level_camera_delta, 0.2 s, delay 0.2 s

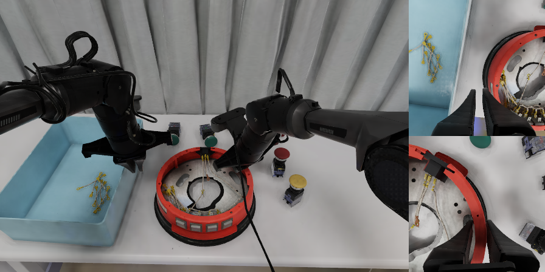R 83 491 454, -12 94 32, 88 -5 47, 18. L -141 421 389, 3 99 17, 99 -6 16, 9. Camera 552, 0 66 75, 100 1 0

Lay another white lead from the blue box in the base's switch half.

R503505498497503500495 L400510530501585517501
